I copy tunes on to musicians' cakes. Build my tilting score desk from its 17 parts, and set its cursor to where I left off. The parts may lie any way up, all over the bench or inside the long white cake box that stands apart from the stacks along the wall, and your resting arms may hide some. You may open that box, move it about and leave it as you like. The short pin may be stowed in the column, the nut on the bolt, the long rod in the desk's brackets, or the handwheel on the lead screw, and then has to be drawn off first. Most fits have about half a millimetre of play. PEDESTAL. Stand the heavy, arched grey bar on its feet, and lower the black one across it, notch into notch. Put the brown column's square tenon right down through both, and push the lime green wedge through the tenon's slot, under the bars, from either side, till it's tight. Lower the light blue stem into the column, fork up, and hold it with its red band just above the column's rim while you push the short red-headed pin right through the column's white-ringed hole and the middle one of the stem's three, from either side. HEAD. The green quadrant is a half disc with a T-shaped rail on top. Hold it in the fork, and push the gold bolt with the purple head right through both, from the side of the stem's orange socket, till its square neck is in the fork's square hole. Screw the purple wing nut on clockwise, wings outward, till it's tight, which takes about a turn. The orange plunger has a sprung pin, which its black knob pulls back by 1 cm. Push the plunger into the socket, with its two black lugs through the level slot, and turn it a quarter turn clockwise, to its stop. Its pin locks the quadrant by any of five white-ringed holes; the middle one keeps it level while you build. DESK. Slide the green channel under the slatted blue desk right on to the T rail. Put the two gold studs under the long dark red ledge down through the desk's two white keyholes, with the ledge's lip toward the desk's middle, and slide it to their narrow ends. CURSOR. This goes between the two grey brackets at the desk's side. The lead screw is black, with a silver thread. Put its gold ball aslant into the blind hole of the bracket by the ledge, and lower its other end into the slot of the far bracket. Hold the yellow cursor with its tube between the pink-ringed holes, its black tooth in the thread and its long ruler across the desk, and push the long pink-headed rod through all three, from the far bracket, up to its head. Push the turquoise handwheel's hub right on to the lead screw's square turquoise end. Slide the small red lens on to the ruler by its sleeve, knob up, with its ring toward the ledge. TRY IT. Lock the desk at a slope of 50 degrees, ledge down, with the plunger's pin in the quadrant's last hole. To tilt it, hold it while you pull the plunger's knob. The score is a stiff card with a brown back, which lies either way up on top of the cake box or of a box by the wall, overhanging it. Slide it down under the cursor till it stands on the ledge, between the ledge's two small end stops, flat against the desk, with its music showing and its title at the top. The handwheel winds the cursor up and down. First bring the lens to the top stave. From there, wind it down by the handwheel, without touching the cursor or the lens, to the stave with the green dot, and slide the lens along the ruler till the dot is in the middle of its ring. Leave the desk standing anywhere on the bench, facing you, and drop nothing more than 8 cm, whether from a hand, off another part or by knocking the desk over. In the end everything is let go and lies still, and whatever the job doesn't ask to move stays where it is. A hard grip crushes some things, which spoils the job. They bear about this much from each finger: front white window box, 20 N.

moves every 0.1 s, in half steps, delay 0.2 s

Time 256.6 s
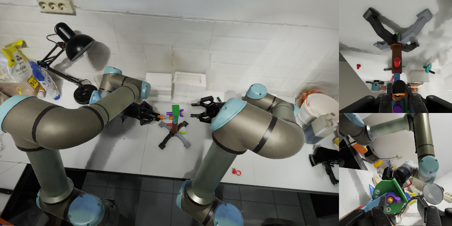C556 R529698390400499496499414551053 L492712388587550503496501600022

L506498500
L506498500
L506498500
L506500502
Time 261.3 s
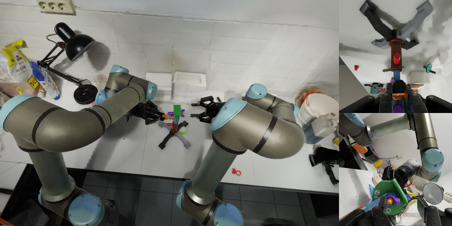C556 R529698390400499496499414551053 L498711388585553504496499600022

L504500500
L504500500
L506500500
L506500500
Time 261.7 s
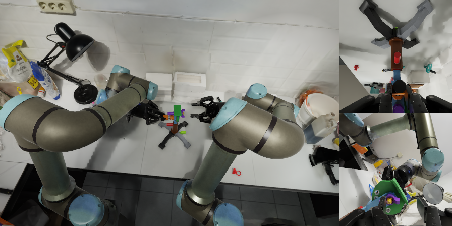C556 R529698390400499496499414551053 L499711388585553504496499600022

L504500502
L504498502
L506500502
L506500500
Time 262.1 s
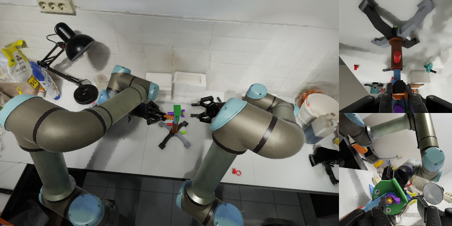C556 R529698390400499496499414551053 L499711388585553504496499600022

L506500500
L506500500
L504500500
hold
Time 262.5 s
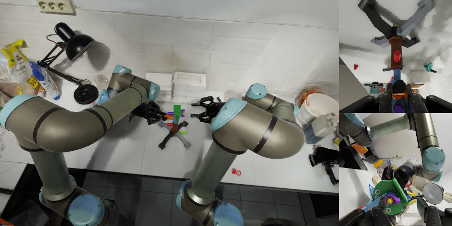C556 R529698390400499496499414551053 L500711388585553504496499600022

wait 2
L500500500514502501490
L500500500528502501490
L500500498540502502490
L500500498540502500490
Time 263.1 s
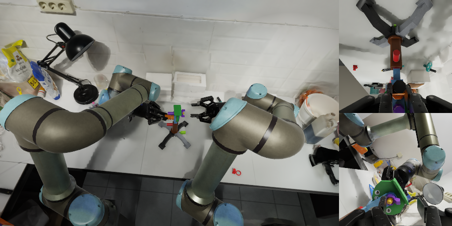C556 R529698390400499496499414551053 L501711388585553508497491600022

L500500498538502502490
L500500500538502502490
L500500498538502502490
L500502498538502502490
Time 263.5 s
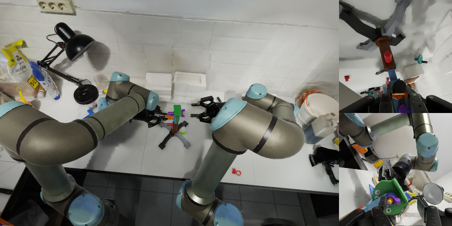C556 R529698390400499496499414551053 L501711388584550520498467594022

L500502498538502502490
L500502500540502502490
L500500500540502500490
L500500498538502502490
